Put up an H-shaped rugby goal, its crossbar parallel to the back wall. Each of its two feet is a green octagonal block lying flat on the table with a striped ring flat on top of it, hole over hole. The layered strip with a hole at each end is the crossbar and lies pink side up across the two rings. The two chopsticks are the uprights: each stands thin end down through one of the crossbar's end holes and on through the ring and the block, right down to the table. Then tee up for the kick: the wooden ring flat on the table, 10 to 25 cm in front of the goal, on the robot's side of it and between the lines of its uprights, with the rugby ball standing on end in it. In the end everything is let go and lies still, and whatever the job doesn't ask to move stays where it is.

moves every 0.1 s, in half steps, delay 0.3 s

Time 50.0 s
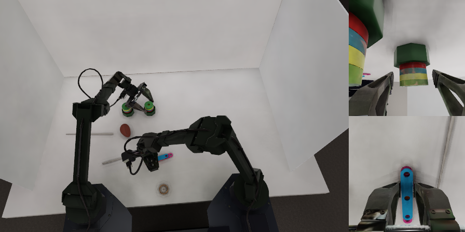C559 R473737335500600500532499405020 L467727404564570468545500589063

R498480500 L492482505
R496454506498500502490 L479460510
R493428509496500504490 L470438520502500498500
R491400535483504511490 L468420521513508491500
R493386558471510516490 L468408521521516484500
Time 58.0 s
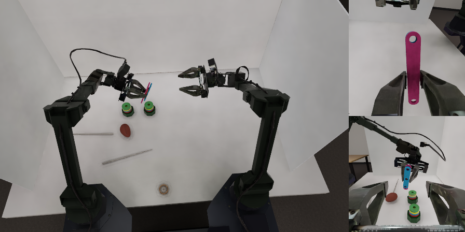C559 R504673399400499494506499400067 L467690397589542482488482402020

R500494494 L460550527519502588490
R500494496 L457550531529496587490
R500496496 L461544531538492577490
L464542527541492568490
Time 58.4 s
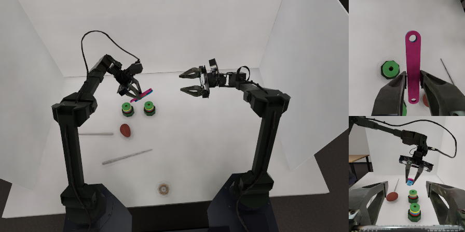C559 R505673399400499494506498400067 L460697398559576473489474404020

L472544522534494549490
L480546518525496534490
L489542515517498517490
L493538511509498507490
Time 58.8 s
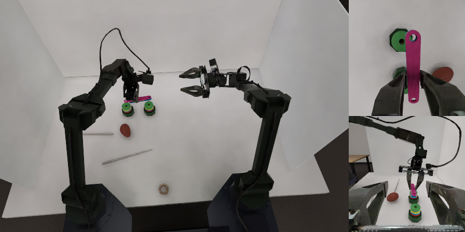C559 R505672398400499494506498400067 L453709402512599490503490401020

L497532510
L498528506
L498522504
L498516506
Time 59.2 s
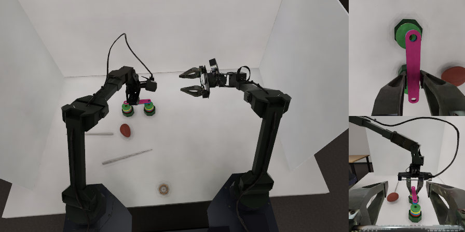C559 R505672398400499494506498400067 L451716403502600499504499400020

L498512504
L498510506
L498510504
L498510504
